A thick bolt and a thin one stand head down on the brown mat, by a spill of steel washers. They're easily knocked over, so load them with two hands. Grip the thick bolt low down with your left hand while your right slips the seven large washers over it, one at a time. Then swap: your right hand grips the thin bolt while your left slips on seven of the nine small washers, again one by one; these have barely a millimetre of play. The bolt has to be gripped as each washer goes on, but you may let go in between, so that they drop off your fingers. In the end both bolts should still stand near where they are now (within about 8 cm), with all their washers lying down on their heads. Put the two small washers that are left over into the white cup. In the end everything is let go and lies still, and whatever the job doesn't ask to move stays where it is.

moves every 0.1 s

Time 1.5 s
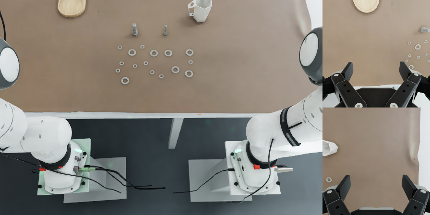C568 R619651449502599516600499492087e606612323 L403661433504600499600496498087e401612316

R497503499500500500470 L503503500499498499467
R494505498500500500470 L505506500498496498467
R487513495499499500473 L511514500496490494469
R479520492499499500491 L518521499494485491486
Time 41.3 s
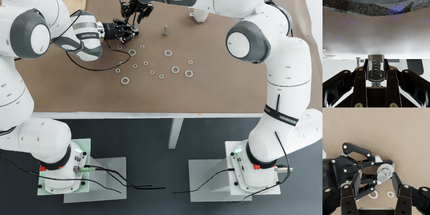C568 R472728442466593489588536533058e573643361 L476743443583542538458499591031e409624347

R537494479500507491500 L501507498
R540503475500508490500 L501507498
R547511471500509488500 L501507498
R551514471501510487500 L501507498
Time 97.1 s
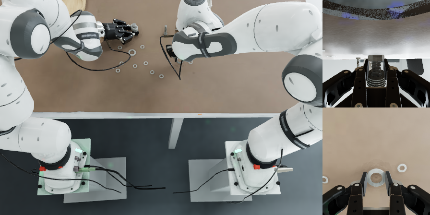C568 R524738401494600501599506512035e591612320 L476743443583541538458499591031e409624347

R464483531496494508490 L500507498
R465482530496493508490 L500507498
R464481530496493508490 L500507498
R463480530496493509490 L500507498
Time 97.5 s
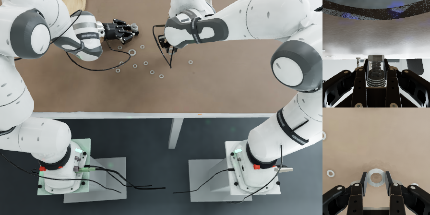C568 R515736411488599499598511516035e588615329 L476743443583541538458499591031e409624347

R464480529496493509490 L500507498
R463479529496493509490 L500507498
R462478530496493509490 L500507498
R462477528496493509490 L500507498
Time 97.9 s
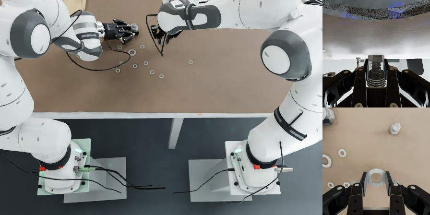C568 R507734420483599497597517519035e585619337 L476743443583541538458499591031e409624347

R461476529496492509490 L500507498
R459476529496492509490 L500507498
R459476527496492509490 L500507498
R456475527497492509490 L500507498
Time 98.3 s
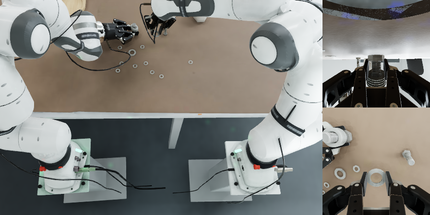C568 R497732431478597495595523523035e582626347 L476743443583541538458499591031e409624347

R455475527497491510490 L500507498
R457474523497491510490 L500507498
R459475520497492509490 L500507498
R462475515497492508490 L500507498
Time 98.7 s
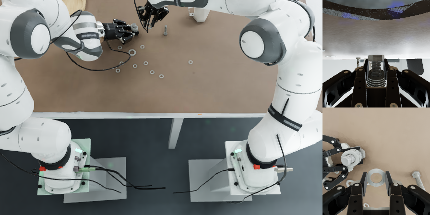C568 R489730441473596492593528525035e579634355 L476743443583541538458499591031e409624347

R464475510498492508490 L500507498
R469476505498493507490 L500507498
R471477499498494506490 L500507498
R473478495499494505490 L500507498
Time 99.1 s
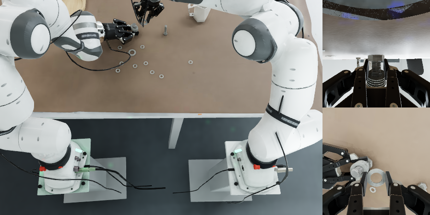C568 R484730445470595491591531526035e576640360 L476743443583541538458499591031e409624347

R473478492499494505490 L500507498
R474478490499494504490 L500507498
R477477490499494504490 L500507498
R478478489499495504490 L500507498
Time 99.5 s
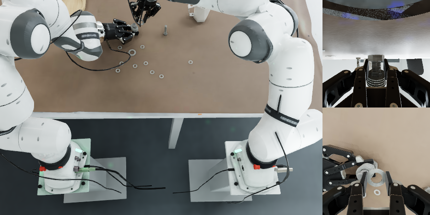C568 R481730445470595490591532528035e575642361 L476743443583541538458499591031e409624347

R479479489500495504490 L500507498
R480479488500495503490 L500507498
R482478488500496503490 L500507498
R484478490500496503490 L500507498
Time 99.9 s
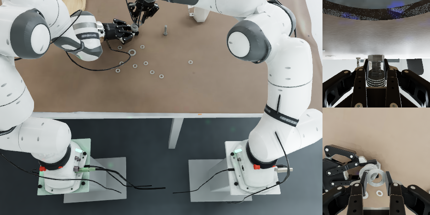C568 R479731445469595489590532528035e574643361 L476743443583541538458499591031e409624347

R486477491500496503490 L500507498
R487477491500496503490 L500507498
R487478491500496503490 L500507498
R489480491499496503490 L500507498
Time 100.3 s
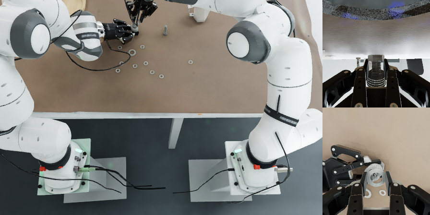C568 R476728444468594489590534529035e573643361 L476743443583541538458499591031e409624347

R493485492499497502490 L500507498
R499491495 L500507498
R503496497 L500507498
R505498498 L500507498
